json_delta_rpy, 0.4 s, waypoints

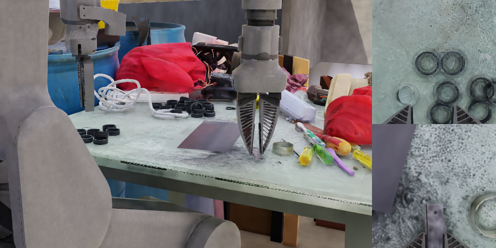R 465 -126 22, 0 0 -100, 64 -77 1, 16. L 378 263 72, 2 -1 -100, -53 -85 0, 40. Camera -431 -622 329, 78 58 -25, 60 -80 1

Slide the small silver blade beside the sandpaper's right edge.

{"right": {"position": {"x": 0.9, "y": -1.5, "z": 1.6}, "rotation": {"roll": -0.2, "pitch": -0.1, "yaw": 0.0}, "grip": 0.10}, "left": {"position": {"x": -23.6, "y": -1.7, "z": -11.5}, "rotation": {"roll": 0.4, "pitch": 0.3, "yaw": -1.6}, "grip": 0.34}}
